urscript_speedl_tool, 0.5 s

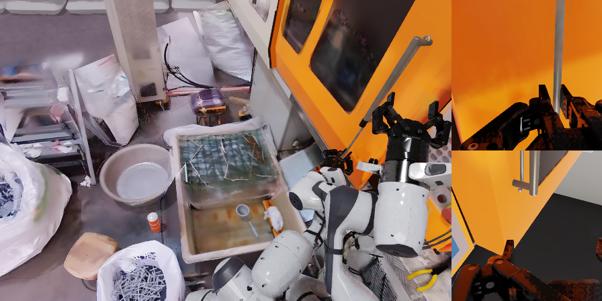R 446 324 484, 26 -43 86, -96 0 29, 87. L 530 733 689, 73 0 68, -68 -5 73, 17. Camera 1748, 4 73 68, 100 -6 0

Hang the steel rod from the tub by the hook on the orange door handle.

speedl(in_tool([0.000, 0.000, 0.000, 0.00, 0.00, 0.00]), a=5) # right
rq_move(2) # right
speedl(in_tool([-0.002, -0.009, -0.068, -0.01, 0.01, 0.00]), a=5) # left
rq_move(158) # left
